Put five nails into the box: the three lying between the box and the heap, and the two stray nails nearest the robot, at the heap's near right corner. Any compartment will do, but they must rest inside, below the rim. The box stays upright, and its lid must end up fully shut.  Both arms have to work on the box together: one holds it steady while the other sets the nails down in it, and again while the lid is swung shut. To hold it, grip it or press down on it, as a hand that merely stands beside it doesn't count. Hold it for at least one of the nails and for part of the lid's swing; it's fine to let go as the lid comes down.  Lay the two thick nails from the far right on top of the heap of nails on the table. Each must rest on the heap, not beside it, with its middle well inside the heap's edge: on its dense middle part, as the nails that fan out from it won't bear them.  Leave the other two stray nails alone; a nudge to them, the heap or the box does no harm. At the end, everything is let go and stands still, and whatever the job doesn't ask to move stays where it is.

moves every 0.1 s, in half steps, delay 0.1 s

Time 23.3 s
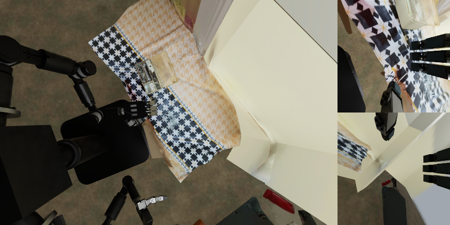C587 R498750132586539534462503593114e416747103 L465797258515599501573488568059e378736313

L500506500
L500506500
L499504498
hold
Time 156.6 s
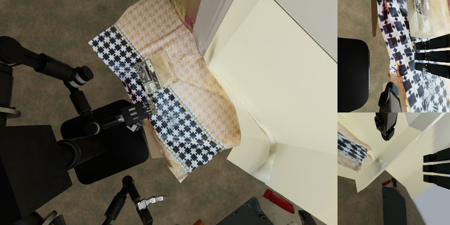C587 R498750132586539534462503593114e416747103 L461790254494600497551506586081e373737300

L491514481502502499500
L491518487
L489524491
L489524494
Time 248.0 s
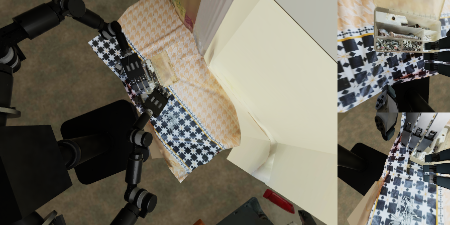C587 R463770279443580481422440483114e459713164 L438786318477596516584528454114e389687372

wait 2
L500498500
L498496501499502498500
L497488500
L496482498
L495468504
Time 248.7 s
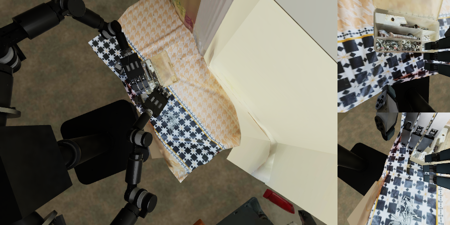C587 R463770279443580481422440483114e459713164 L438784318478596516584527453114e388685373

L495458510
L498470510
L498484507
L500494503
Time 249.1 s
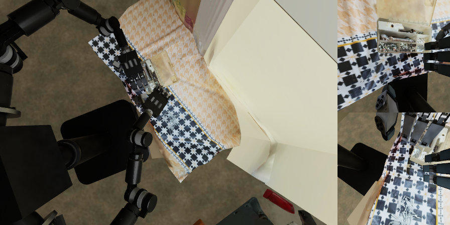C587 R463770279443580481422440483114e459713164 L438778319479596516584526453114e386680376

hold
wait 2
L499502493498500504500
L501506486498498507500
L502506487
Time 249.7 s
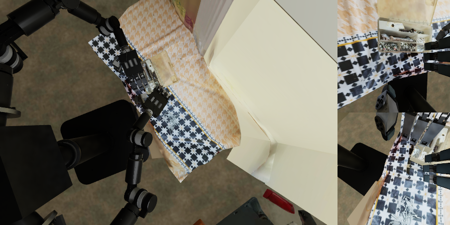C587 R463770279443580481422440483114e459713164 L437778318476596515584528453114e387680375

L500508494
L500512497
L500512497
L500510497
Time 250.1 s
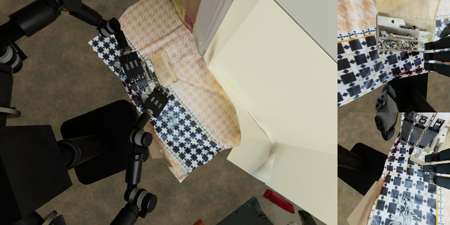C587 R463770279443580481422440483114e459713164 L437780318475596515584529454114e388682374

L500510497
L500510497
L500508497
L500508500
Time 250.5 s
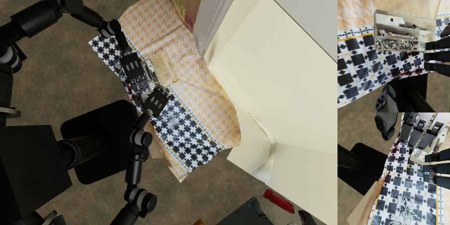C587 R463770279443580481422440483114e459713164 L437781317475596515584529454114e388684373

L500508500
L500506500
L500506500
L500506500
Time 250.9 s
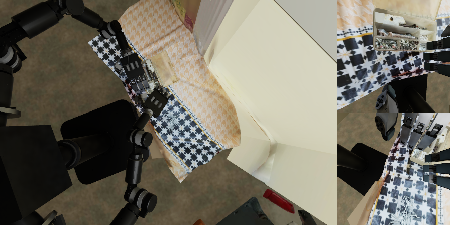C587 R463770279443580481422440483114e459713164 L438783317475596514584529454114e388685373

L500504500
L498504501
L500504500
L500506500
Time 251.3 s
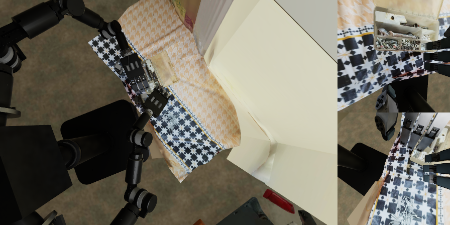C587 R463770279443580481422440483114e459713164 L438784317475596515584529454114e389686372

L500506500
L499504498
L497504500
hold
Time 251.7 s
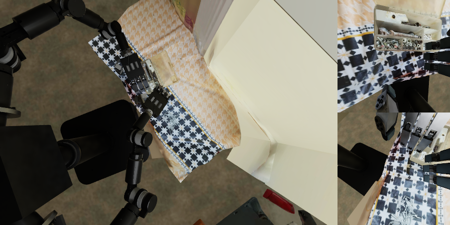C587 R463770279443580481422440483114e459713164 L437785317475596515584529454114e389686372

L500502500
L500504500
hold
hold
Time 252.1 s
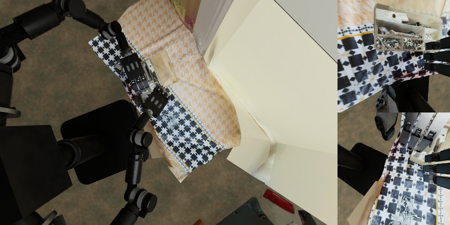C587 R463770279443580481422440483114e459713164 L437786318476596515584529454114e389687372

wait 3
L498500501
L498500504
L498500504
L500500503
L500502506
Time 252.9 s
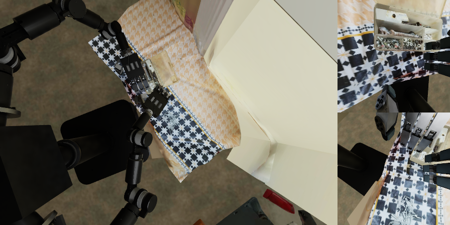C587 R463770279443580481422440483114e459713164 L437786318475596515584529454114e389687372

L500500506
hold
L501500504
L501500507
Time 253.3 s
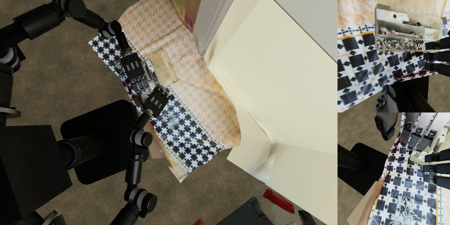C587 R463770279443580481422440483114e459713164 L437786319475596515584529454114e389687372

hold
hold
L501502502
hold
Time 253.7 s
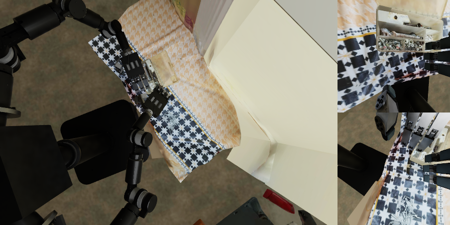C587 R463770279443580481422440483114e459713164 L438786319476596515584529454114e389687372

hold
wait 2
L502494499
L503488495
L502484493
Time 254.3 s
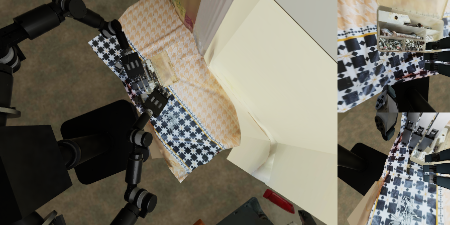C587 R463770279443580481422440483114e459713164 L438785319475596515584529454114e389687372

L499482496
L498470504
L498458510
L499470508
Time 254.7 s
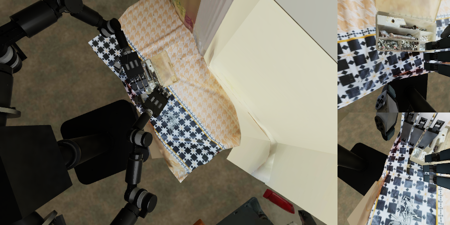C587 R463770279443580481422440483114e459713164 L437780318475596515584529453114e388683374

L500486506
L500494503
hold
hold
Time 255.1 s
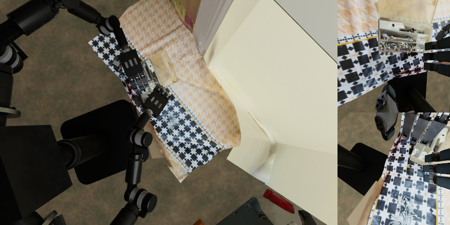C587 R463770279443580481422440483114e459713164 L437776319476596515584529453114e387680376

hold
L503506495500502500500
L505512488
L504512489
L500512494
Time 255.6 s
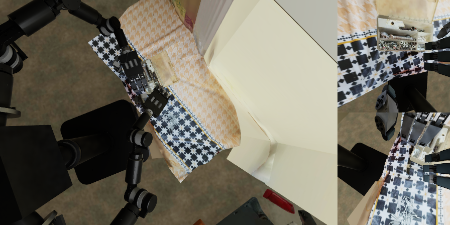C587 R463770279443580481422440483114e459713164 L437778318475596515583529453114e387681375

L502514496
L502514496
L502512496
L500508497
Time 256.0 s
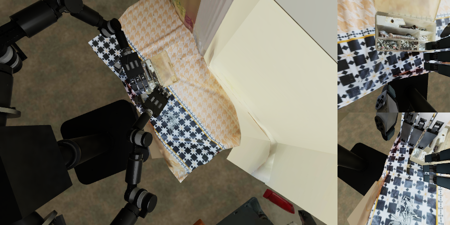C587 R463770279443580481422440483114e459713164 L438781318475596515583529453114e388683373

L499508498
L500508500
L500508500
L500508500
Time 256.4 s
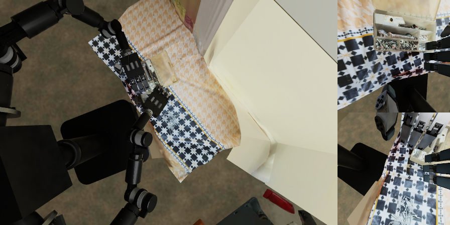C587 R463770279443580481422440483114e459713164 L438782317475596515583529453114e389684373

L500508500
L500508500
L500508500
L500504500
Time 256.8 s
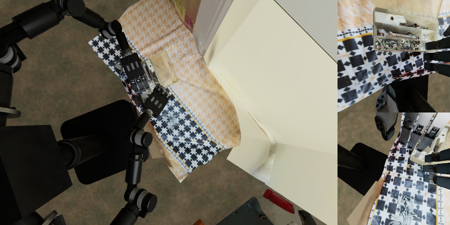C587 R463770279443580481422440483114e459713164 L438784317476596515583529453114e389685372

L500504500
L500504500
L500504500
L500504500
